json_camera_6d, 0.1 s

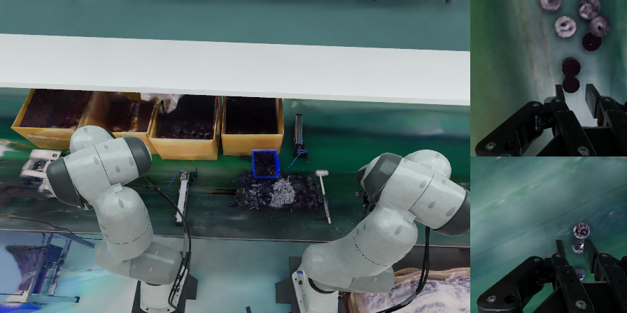R 611 228 1197, -2 45 89, -88 -44 20, 27. L -565 165 1209, -2 48 88, -17 86 -48, 29. Camera 1182, 1 -48 -88
{"right": {"position": [0.611, 0.228, 1.197], "rotation": [-0.480, 0.777, -0.408, -0.877, -0.438, 0.198], "gripper": 0.027}, "left": {"position": [-0.565, 0.165, 1.209], "rotation": [0.985, 0.158, -0.068, -0.171, 0.862, -0.477], "gripper": 0.029}}

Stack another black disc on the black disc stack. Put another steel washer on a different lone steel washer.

{"right": {"position": [0.591, 0.233, 1.191], "rotation": [-0.534, 0.735, -0.417, -0.845, -0.472, 0.249], "gripper": 0.027}, "left": {"position": [-0.566, 0.165, 1.209], "rotation": [0.985, 0.159, -0.071, -0.174, 0.864, -0.472], "gripper": 0.029}}
